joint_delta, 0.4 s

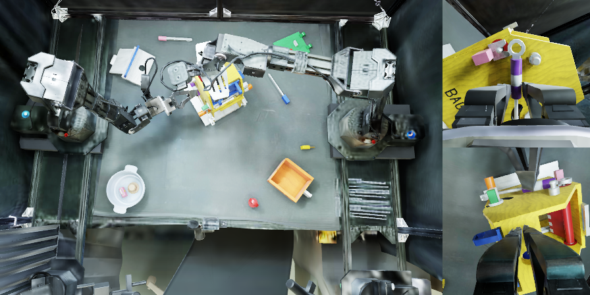R joints -9 20 -24 2 82 -27, 73 25 227, 0 19 -98, 95 32 6, 0. L joints -7 17 61 -40 -81 -58, 82 72 138, 52 -86 -2, -34 -22 91, 13. Camera -267 -11 1064, 19 0 -98, 2 -100 1

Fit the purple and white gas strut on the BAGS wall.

R497518508501499501500 L443535473402462528487
